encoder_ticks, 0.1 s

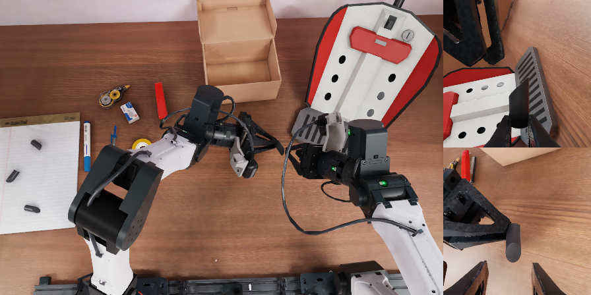R joints 4 63 39 -26 -31 17, 281 -140 160, 51 56 -66, 15 -81 -57, 33. L joints -30 115 60 19 62 98, 317 -97 127, -9 -96 -27, -39 28 -88, 12. Camera 18 25 913, 35 -1 -94, -3 -100 0
2095,2767,2487,1753,1698,2243,33,1712,3351,2734,2263,2752,3158,12

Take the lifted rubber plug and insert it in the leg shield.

2075,2787,2443,1836,1636,2293,34,1712,3351,2735,2263,2752,3158,6
